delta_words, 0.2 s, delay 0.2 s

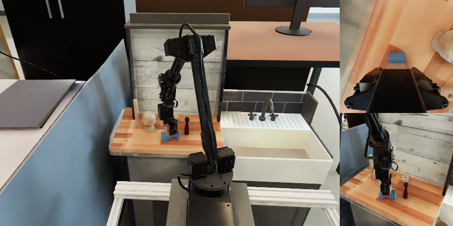R -4 519 730, 0 100 0, -37 0 93, 49. Camera 569, 0 53 85, 100 0 0

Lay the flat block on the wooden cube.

R right 4 up 46 away 7 tipaway 1 cw 11 tipleft 2 open 1
